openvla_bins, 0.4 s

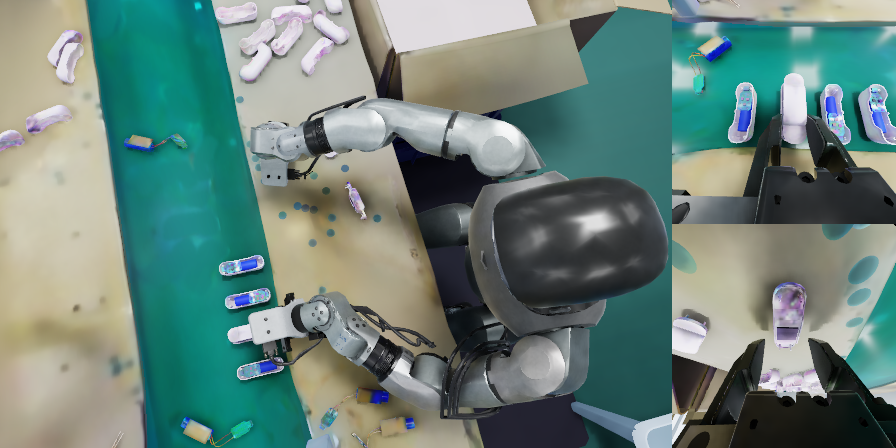R -107 -179 899, 5 -21 98, -99 -11 3, 48. L -135 192 796, -74 30 60, -22 -95 21, 25. Camera 864, 0 -22 -98

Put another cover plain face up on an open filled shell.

128 128 131 129 128 130 0 128 131 137 128 128 128 0
